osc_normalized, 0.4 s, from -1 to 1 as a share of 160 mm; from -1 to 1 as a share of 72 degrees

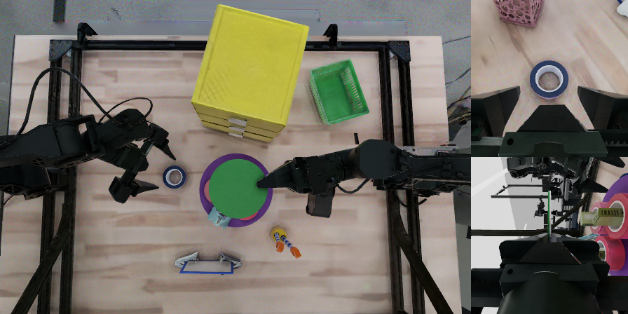R -9 -55 218, -22 98 0, 1 0 -100, 4. L 16 174 52, -32 -52 -79, -86 51 1, 79. Camera 1 3 699, 8 -2 -100, 0 -100 2

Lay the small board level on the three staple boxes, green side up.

[-0.040, 0.008, -0.022, 0.001, 0.000, 0.010, 1.00, 0.000, 0.000, 0.000, 0.000, 0.000, 0.000, -1.00]
